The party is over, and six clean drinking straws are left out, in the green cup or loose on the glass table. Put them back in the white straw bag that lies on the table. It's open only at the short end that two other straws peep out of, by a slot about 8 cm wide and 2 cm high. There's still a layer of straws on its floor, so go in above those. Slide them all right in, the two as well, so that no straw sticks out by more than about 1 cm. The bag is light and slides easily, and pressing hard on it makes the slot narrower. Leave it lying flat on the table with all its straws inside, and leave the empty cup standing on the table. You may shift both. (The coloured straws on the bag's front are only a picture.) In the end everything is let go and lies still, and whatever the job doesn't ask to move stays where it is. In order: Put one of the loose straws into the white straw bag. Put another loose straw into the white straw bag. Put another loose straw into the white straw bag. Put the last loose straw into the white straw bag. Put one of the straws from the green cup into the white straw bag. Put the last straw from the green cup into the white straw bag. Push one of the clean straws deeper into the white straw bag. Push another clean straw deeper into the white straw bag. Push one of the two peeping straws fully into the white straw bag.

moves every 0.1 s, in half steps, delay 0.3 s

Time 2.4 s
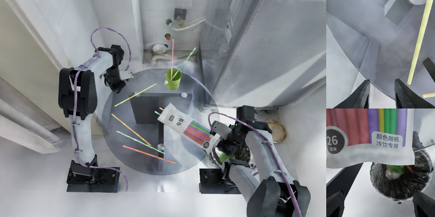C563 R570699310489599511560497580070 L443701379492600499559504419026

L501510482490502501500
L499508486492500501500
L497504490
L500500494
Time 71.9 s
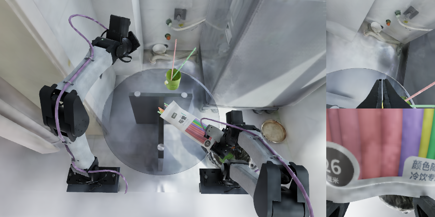C563 R567711310489599509560499580070 L466652406511567573583453531001

L425658463429458489500
L432648479443464490500
L441636488455468489500
L462612499473478492500
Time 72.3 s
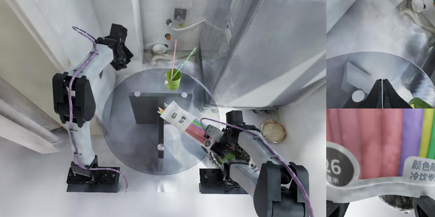C563 R567711310489599509560499580070 L454678404501589546572467561001

L478592508490486495500
L490572499494492496500
L493562492494492496500
L490560479488492499500
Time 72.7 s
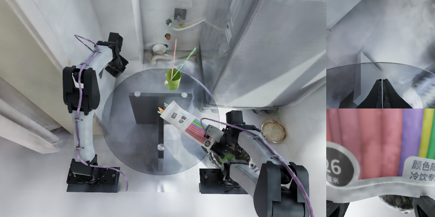C563 R567711310489599509560499580070 L446699404499596528563479575001

L490560469484492499500
L490550467486494499500
L490540471486494499500
L490532475488494499500
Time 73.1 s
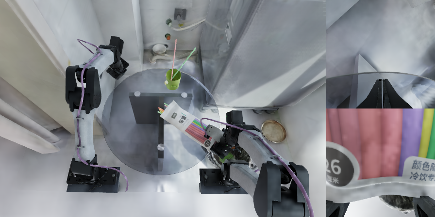C563 R567711310489599509560499580070 L446704406500596529562478575001

L490526479490494499500
L490526477490494499500
L490526477490494499500
L490524479490494499500
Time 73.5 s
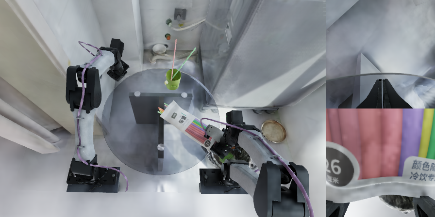C563 R567711310489599509560499580070 L446707405499596527562479575001

L491516485492494499500
L493510490494496498500
L497506490
L500502494
L502502496
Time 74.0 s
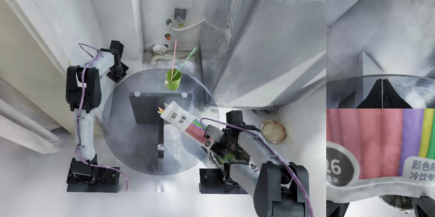C563 R567711310489599509560499580070 L445709403499597525561481577001

hold
L495494488494502502525
L489486481488504503525
L475460492488504503512
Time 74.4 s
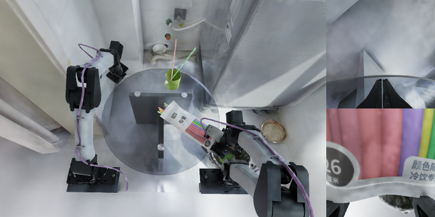C563 R567711310489599509560499580070 L445710403500597523560481578001

L465432513494502500500
L465426537506502500500
L473434544512502499500
L488466525508504501500
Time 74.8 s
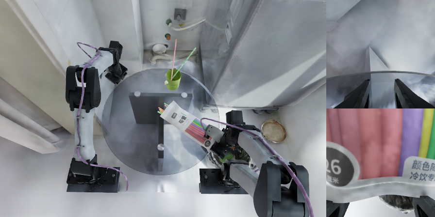C563 R567711310489599509560499580070 L443708401499598518559486579025

L499486512504506502500
L504494504500506502500
L504494504502506502500
L504494506502506502500
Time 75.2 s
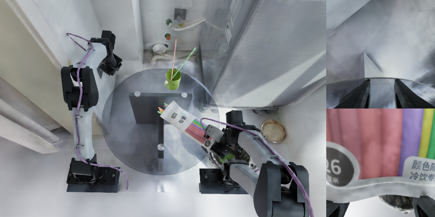C563 R567711310489599509560499580070 L438699407499597523557482580025

L505490508504506502500
L503492508504506502500
L503492508
L501492508
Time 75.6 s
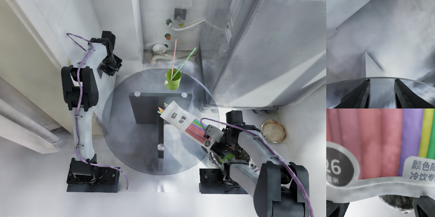C563 R567711310489599509560499580070 L438699406499598522558483580025

L500492506
L500492504
L500496502
L498496502
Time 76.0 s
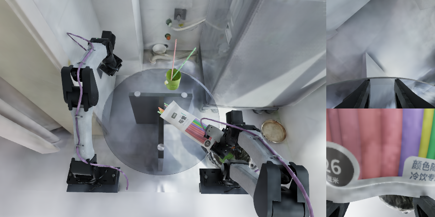C563 R567711310489599509560499580070 L438699406499598522560483578025

L498496502
L498496502
L500496502
L500496502
L500496502
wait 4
L509486515510504503500
L518472529523510506500
L555444534537524513500
L588418530549536518500
L624382521560546524500
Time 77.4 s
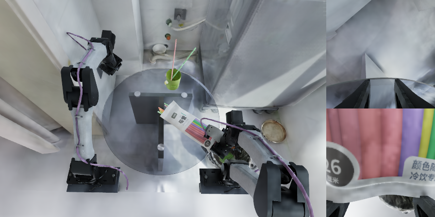C563 R567711310489599509560499580070 L438699407498597524560482578025

L642358522568554525500
L646354518568554527500
L639362514566554527500
L635374508564554527500
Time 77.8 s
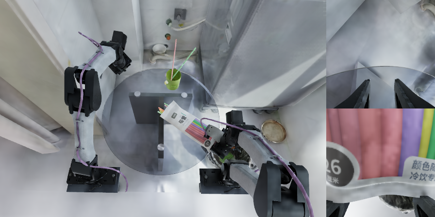C563 R567711310489599509560499580070 L453691408496591542575475561025

L635380504562554528500
L637376502562554528500
L640370500564554525500
L636376494560552524500
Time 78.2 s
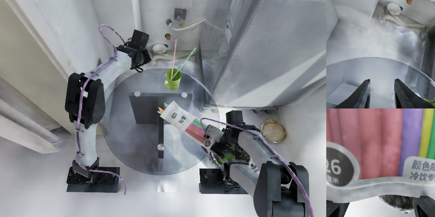C563 R567711310489599509560499580070 L478673408503574567593473526025

L630382493556550520500
L599414513543536511500
L577440537532524504500
L550472549520512499500
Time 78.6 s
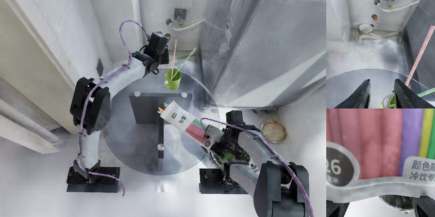C563 R567711310489599509560499580070 L501661406517558580598483492025

L530514548508504499500
L514530529
L507520518
L503502512
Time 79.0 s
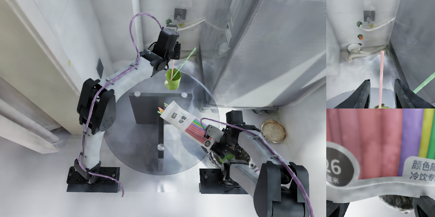C563 R567711310489599509560499580070 L513651410525546585597488478025

L503496512
L503496512
L501498510
L501500510
